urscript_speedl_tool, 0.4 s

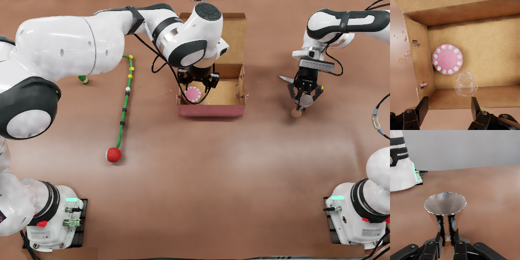R 399 966 478, -21 37 -90, -97 -1 22, 20. L -6 870 509, -9 100 -4, 99 8 -12, 66. Camera 1020, -1 93 37, 100 1 0

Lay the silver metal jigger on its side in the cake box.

speedl(in_tool([0.085, 0.021, -0.032, 0.02, -0.15, 0.05]), a=5) # right
rq_move(255) # right
speedl(in_tool([0.021, -0.295, 0.003, 0.35, -0.35, 0.86]), a=5) # left
rq_move(83) # left
